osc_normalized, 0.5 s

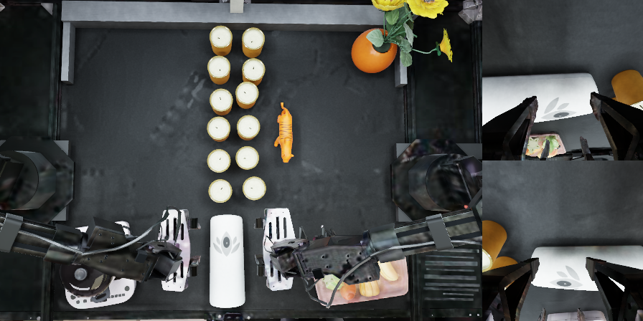R -130 -52 78, -3 27 -96, -100 -3 2, 54. L -131 84 80, 0 -29 -96, 100 1 0, 54. Camera -9 6 856, 7 -3 -100, 0 -100 3

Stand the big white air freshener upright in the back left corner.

[0.005, 0.007, -0.273, 0.000, 0.000, 0.000, -0.99, -0.004, -0.024, -0.266, -0.004, 0.002, 0.004, -1.00]
